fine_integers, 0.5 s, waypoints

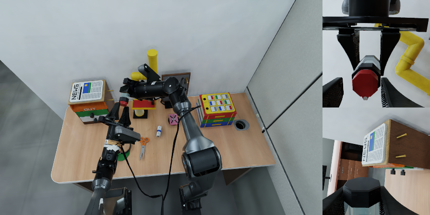R 360 88 334, 37 82 -44, 9 -50 -86, 36. L 290 104 320, 94 -24 25, 10 -52 -85, 45. Camera -118 -34 916, 55 -2 -83, -7 -100 -2
35975,8795,33363,-20459,1300,-4461,3587,29010,10400,31959,-12683,9872,-19123,4476

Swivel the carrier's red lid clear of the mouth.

36006,8789,33447,-20430,1333,-4460,0,29886,10251,32001,-12779,9846,-19035,0
